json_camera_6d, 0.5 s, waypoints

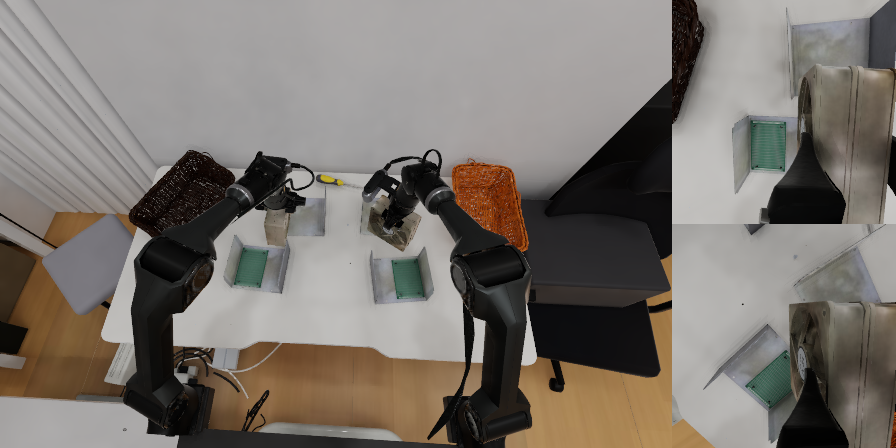R 154 -25 928, -7 32 95, 58 -76 30, 52. L -150 -45 926, -7 24 97, 99 12 4, 47. Camera 1021, 0 -46 -89
{"right": {"position": [0.154, -0.025, 0.928], "rotation": [-0.815, -0.565, 0.129, 0.575, -0.762, 0.298], "gripper": 0.052}, "left": {"position": [-0.150, -0.045, 0.926], "rotation": [0.109, -0.962, 0.250, 0.992, 0.122, 0.036], "gripper": 0.047}}

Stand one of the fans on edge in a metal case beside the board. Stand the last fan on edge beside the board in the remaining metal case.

{"right": {"position": [0.154, 0.005, 0.919], "rotation": [-0.508, -0.827, 0.239, 0.861, -0.488, 0.142], "gripper": 0.012}, "left": {"position": [-0.176, -0.005, 0.904], "rotation": [0.049, -0.980, 0.192, 0.998, 0.057, 0.037], "gripper": 0.004}}
